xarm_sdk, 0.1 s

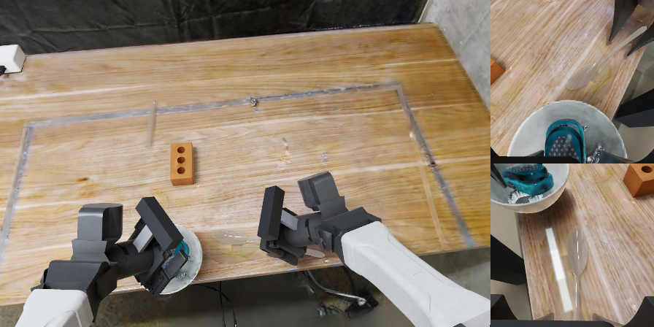R 350 -91 31, 21 66 -72, 95 -32 -2, 46. L 338 130 69, 33 -58 -75, -86 -51 1, 66. Camera 151 2 753, 49 -7 -87, -14 -99 0
right.set_servo_cartesian([349.8, -90.8, 31.4, -178.8, -43.9, 70.7])
right.set_gripper_position(523)
left.set_servo_cartesian([337.6, 129.9, 69.2, 179.2, -41.7, -58.9])
left.set_gripper_position(761)

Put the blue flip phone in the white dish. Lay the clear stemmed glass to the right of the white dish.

right.set_servo_cartesian([364.9, -108.5, 107.5, -188.7, -47.7, 78.3])
right.set_gripper_position(847)
left.set_servo_cartesian([342.5, 145.9, 142.8, 187.1, -45.3, -64.2])
left.set_gripper_position(850)
